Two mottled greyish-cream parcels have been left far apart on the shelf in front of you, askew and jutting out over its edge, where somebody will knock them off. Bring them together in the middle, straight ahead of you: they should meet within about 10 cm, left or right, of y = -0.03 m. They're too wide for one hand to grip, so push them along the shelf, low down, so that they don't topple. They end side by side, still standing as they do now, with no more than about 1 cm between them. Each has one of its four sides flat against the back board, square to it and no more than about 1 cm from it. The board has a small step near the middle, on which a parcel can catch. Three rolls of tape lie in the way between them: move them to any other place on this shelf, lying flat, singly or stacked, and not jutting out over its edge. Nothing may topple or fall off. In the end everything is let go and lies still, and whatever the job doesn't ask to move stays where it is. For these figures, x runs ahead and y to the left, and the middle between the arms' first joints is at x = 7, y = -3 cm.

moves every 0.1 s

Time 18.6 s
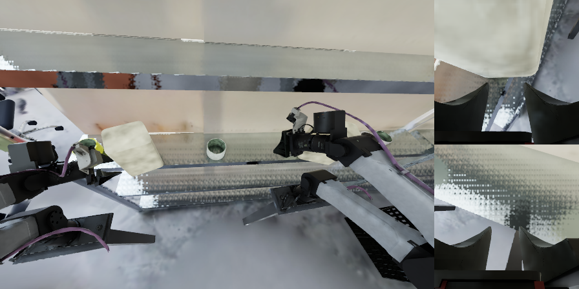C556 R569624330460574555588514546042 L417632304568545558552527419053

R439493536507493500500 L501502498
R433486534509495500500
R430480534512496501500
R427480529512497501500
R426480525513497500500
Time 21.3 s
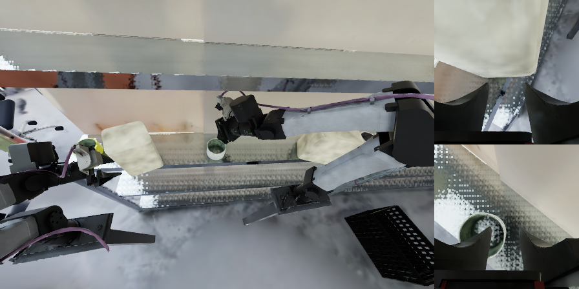C556 R511622342448567553572501570042 L417632304568545558551527418053

hold
hold
R506518497499500498500
R511536495497499496500
R512546494497499495500
R515555492495500493500
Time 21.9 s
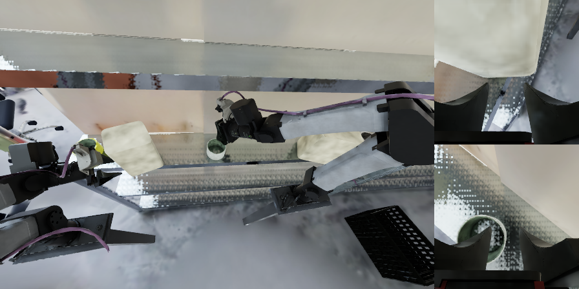C556 R511626342446564554571501570042 L417632304568545558551527418053

R511544495496500495500
R507529497497500497500
R505519498498500497495
R506516498498500497495
R506516497497500497490
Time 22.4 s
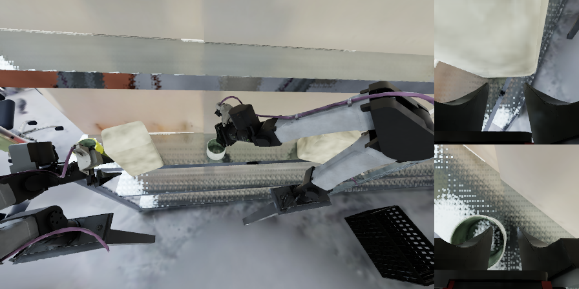C556 R510629343445564554571501570037 L417632304568545558551527418053

R507517497497500497493
R506517497497500497500
R507517497497500497500
R507517497497500497500
R506517497497500497500
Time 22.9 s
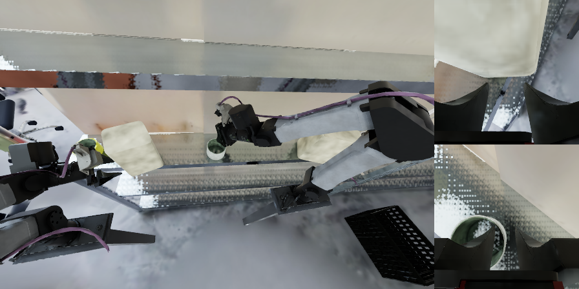C556 R510630343445564554571501570031 L417632304568545558551527418053

R507516496497500496491
R506513496498500497491
R504508498499500498495
R503504499
hold
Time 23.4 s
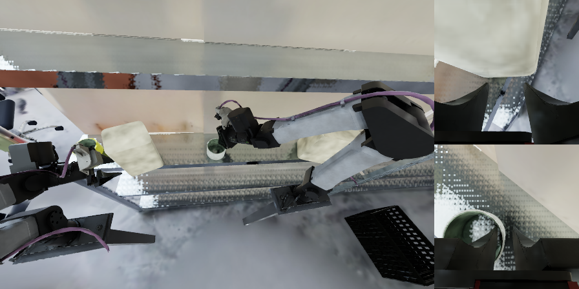C556 R512634342447567553571500570022 L417632304568545558551527418053

hold
R500500500500500500478
R500500500500500500478
R500500500500500500491
R500500500500500500491
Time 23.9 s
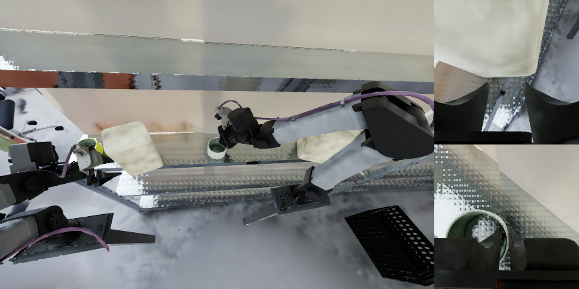C556 R512634342447567553571500570010 L417632304568545558551527418053

R500500500500500500491
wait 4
R504487500499501501491 L502492505500499500500
R507474500498502502491 L505483511500497501500
R528469493496506504491 L509490508496496500500
R542465490496509508491 L511498506493494499500
R558472488496514512491 L511503508493493499500
